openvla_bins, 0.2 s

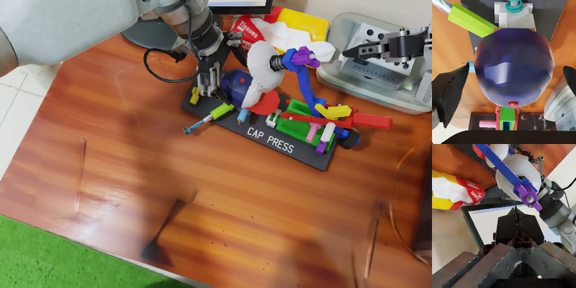R 192 -132 593, -62 -6 79, -77 25 -59, 0. L 43 -119 822, 45 47 75, 42 -86 29, 89. Camera 842, 0 -31 -95

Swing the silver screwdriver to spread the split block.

128 128 128 128 128 128 0 126 125 123 128 128 128 252
